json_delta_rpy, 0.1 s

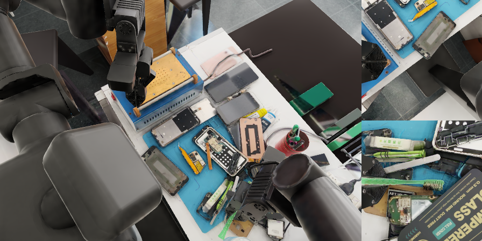R 287 -166 21, -17 -8 -98, 44 -90 0, 11. L 206 211 178, -20 -15 -97, -79 61 7, 0. Camera 136 -122 791, 21 33 -92, 85 -53 0

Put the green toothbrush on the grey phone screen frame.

{"right": {"grip": 0.00}}
